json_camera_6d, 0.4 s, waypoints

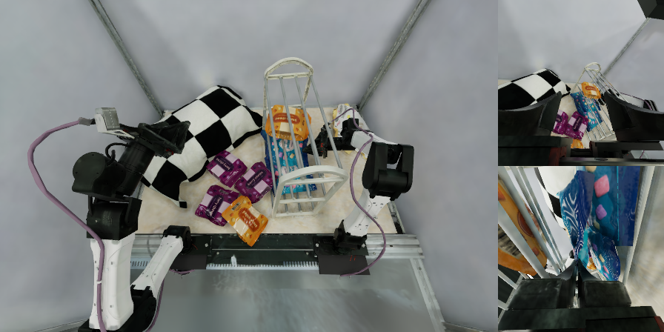R 240 -71 858, -90 -4 44, 32 64 70, 3. L -194 -106 503, 35 -89 28, 79 12 -60, 90. Camera 856, -4 -49 -87
{"right": {"position": [0.240, -0.071, 0.858], "rotation": [0.309, -0.767, 0.562, 0.317, 0.641, 0.699], "gripper": 0.003}, "left": {"position": [-0.194, -0.106, 0.503], "rotation": [-0.508, -0.432, -0.746, 0.788, 0.117, -0.604], "gripper": 0.090}}

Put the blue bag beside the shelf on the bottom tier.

{"right": {"position": [0.234, -0.051, 0.862], "rotation": [0.290, -0.718, 0.632, 0.286, 0.695, 0.659], "gripper": 0.027}, "left": {"position": [-0.194, -0.106, 0.503], "rotation": [-0.508, -0.431, -0.746, 0.788, 0.117, -0.604], "gripper": 0.090}}
